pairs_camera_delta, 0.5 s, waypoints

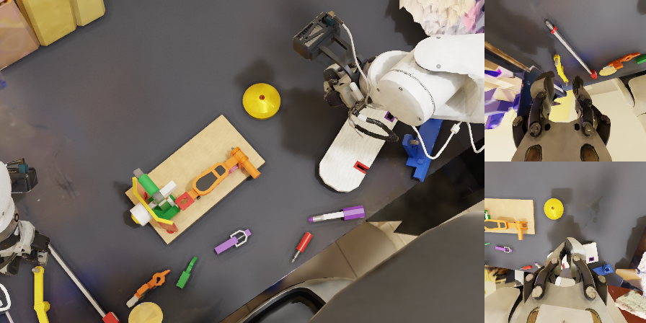R 148 -129 891, -35 -11 93, 72 -67 19, 0. L -351 162 878, 2 50 86, 100 -4 0, 32. Camera 1001, 0 -27 -96

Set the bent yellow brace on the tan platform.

R: position x=+0 y=+0 z=+0 | L: position x=-16 y=+32 z=+30 rotation rx=-0.4 ry=-1.4 rz=-3.2 grip=-1
